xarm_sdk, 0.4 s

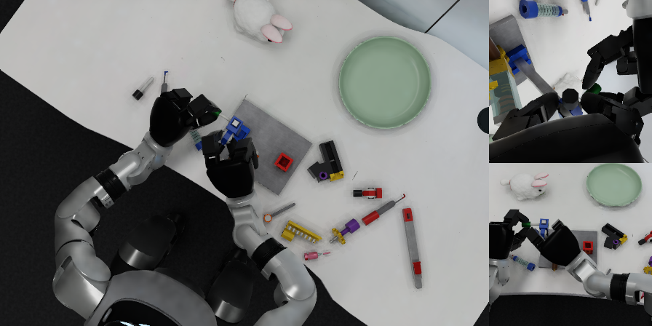R 349 79 138, 71 48 -52, 3 72 70, 25, tips -10 58 134, -11 92 132, -47 33 64. L 382 124 140, 72 -55 -42, 49 -3 87, 13, tips 3 71 122, 6 91 129, 44 39 55. Camera 242 -26 1392, 6 4 -100, 50 -87 0
right.set_servo_cartesian([349.2, 79.0, 138.4, 126.6, 29.9, 144.0])
right.set_gripper_position(224)
right.move_thumb(-10.1, 57.8, 134.0)
right.move_index(-10.8, 91.6, 131.6)
right.move_middle(-46.7, 32.7, 64.2)
left.set_servo_cartesian([382.1, 124.4, 140.2, 116.0, 14.3, 59.1])
left.set_gripper_position(116)
left.move_thumb(3.5, 71.2, 122.5)
left.move_index(6.0, 91.4, 128.6)
left.move_middle(44.0, 38.6, 54.9)

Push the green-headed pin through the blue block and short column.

right.set_servo_cartesian([349.8, 77.7, 136.6, 127.3, 29.4, 144.3])
right.set_gripper_position(0)
right.move_thumb(-10.1, 57.7, 134.0)
right.move_index(-11.0, 92.3, 131.8)
left.set_servo_cartesian([381.6, 117.6, 139.9, 116.2, 14.1, 59.3])
left.set_gripper_position(0)
left.move_thumb(3.5, 71.1, 122.5)
left.move_index(6.1, 91.9, 128.8)
